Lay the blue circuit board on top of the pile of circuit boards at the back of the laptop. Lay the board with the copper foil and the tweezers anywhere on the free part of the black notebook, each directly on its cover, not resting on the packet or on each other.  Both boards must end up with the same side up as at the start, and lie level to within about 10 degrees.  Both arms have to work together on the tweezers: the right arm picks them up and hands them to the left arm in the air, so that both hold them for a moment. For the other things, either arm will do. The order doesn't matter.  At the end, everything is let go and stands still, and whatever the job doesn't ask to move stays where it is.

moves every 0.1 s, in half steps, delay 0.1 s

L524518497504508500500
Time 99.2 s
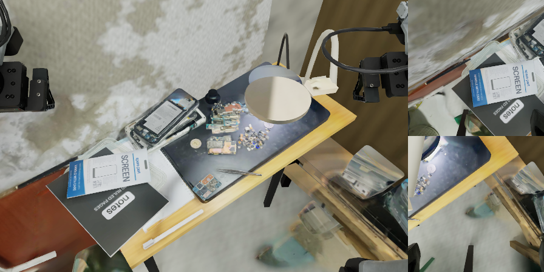C552 R582594347499588547600499503098 L428594340493589546599503510098

L548534495506516500500
L544528492506514500500
L545524490510514501500
L550526493514516501500
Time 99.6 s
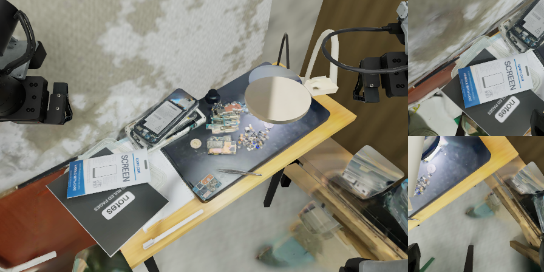C552 R582594347499589547600499503098 L437602340499588548600502498098

L561536489514520503500
L537524490510512503500
L536524492510510503493
L546526495514512501493
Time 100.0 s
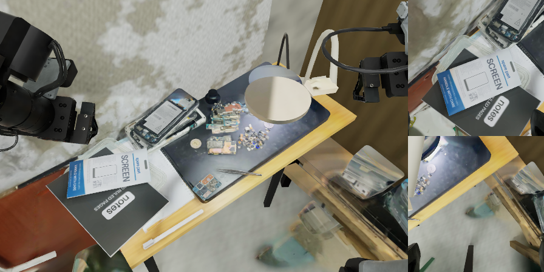C552 R582594347499589547600499503098 L445608339503586550599503488095

L559534491514518501500
L536524492510512501500
L536524494512512501492
L548524497514514499492
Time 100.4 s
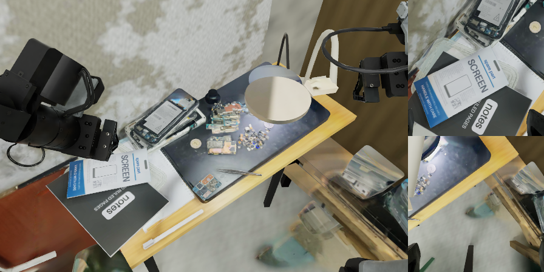C552 R582594347499589547600499503098 L455614338510584554597503478088

L561536491514520499500
L538526494510512501500
L536528494510512501492
L548528497512516499492
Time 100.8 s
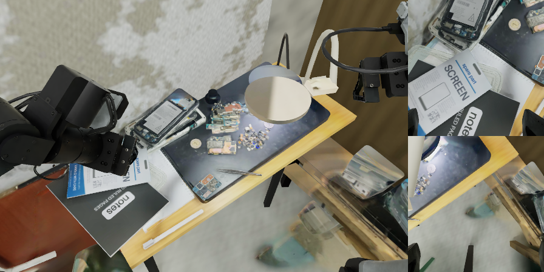C552 R582594347499589547600499503098 L466621337518580557594502467079

L560540493512522501500
L540532494508516502500
L540538494508516504492
L552538497510518503492
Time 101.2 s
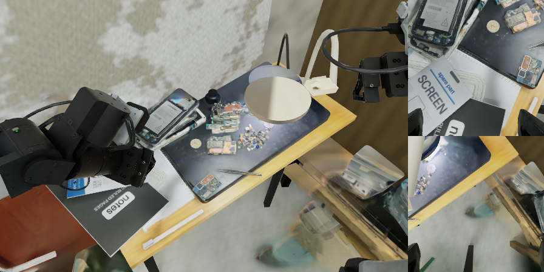C552 R582594347499589547600499503098 L473626336525577558591501459073

L564548494510524503500
L540538494508518504500
L540538492508518504500
L554538493510520501500
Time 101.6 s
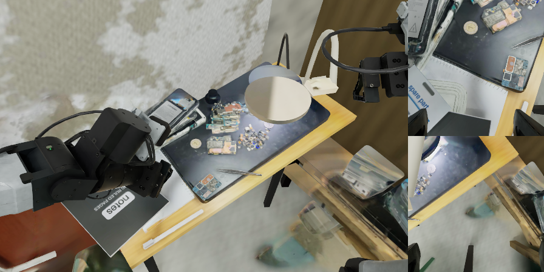C552 R582594347499589547600499503098 L483633335532574559586502450070

L567552490508526500500
L543544490506520504500
L542544492504518504500
L548540495506518500500
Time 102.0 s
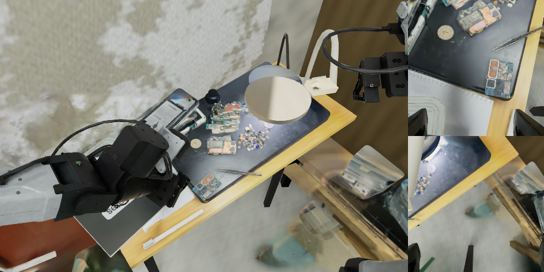C552 R582594347499589547600499503098 L492640335539571558581503442070

L548546495504520500500
L538544492504518502500
L529528492502514502500
L522524493502512502500
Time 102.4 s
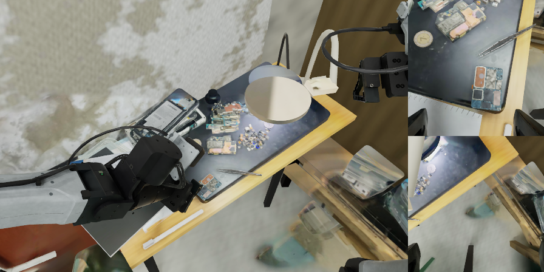C552 R582594347499589547600499503098 L498647335544570557577504436070

L520522499502510500500
L518524499502508500500
L514524497502506502500
L514520499502506502500
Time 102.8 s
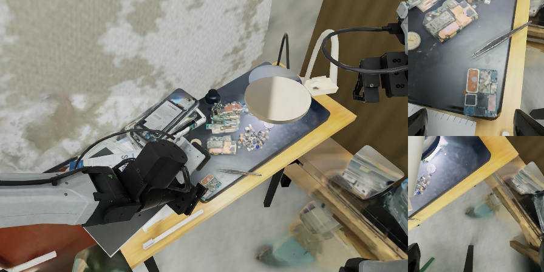C552 R582594347499589547600499503098 L501650336545569556575504434070

L514518499502506502500
L514518499502506502500
L514514499502506500500
L510508497
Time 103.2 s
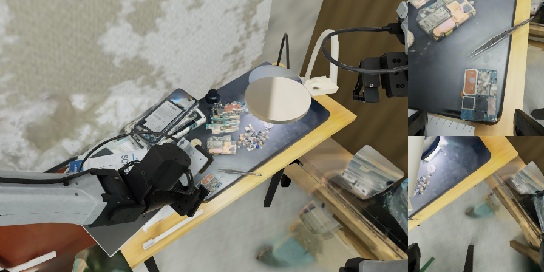C552 R582594347499589547600499503098 L502652336545569556575505434070

L508506494
L506504494
L506504494
L506504494
L504504494
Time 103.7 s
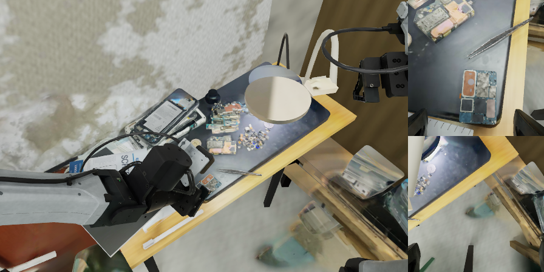C552 R582594347499589547600499503098 L502652336546569556574505433070

L504504496
hold
hold
hold
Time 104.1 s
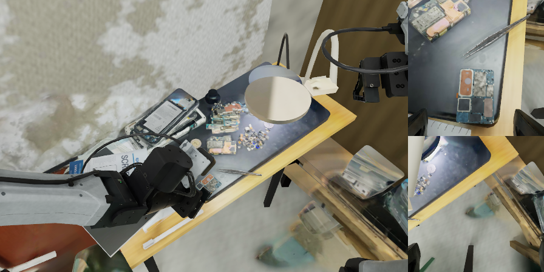C552 R582594347499589547600499503098 L503653336546569556573505432070

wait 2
L512514507
L521526513
L517526511
L517518511
